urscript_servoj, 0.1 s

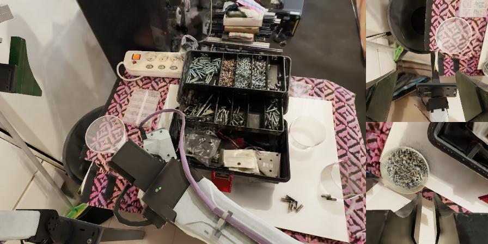R joints 66 98 76 -46 11 34, 160 24 105, 32 25 -91, 51 -86 -6, 16. L joints 11 85 109 -87 5 11, 273 357 307, 46 0 -89, 0 -100 -1, 87. Camera 80 -86 646, 43 19 -88, 21 -97 -11
servoj([1.1593, 1.7175, 1.3191, -0.7972, 0.1892, 0.5949]) # right
rq_move(208) # right
servoj([0.1986, 1.4899, 1.9104, -1.5238, 0.0903, 0.1869]) # left
rq_move(0) # left

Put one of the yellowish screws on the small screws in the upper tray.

servoj([1.1920, 1.7850, 1.3777, -0.7670, 0.2101, 0.6194]) # right
rq_move(211) # right
